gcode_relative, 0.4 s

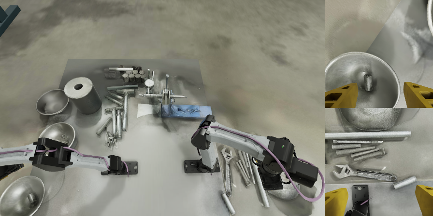R -85 -415 271, -1 -35 -94, -100 -2 2, 79. L -35 673 178, 11 16 -98, 62 -78 -6, 50. Camera -193 20 969, 52 -3 -85, -3 -100 2

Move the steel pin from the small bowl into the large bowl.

T1 G91 G1 X0.1 Y-0.7 Z-0.2 A0.1 B-0.2 C0.0 S77.6
T2 G91 G1 X-78.4 Y-4.4 Z-24.7 A-1.7 B0.0 C4.4 S47.3
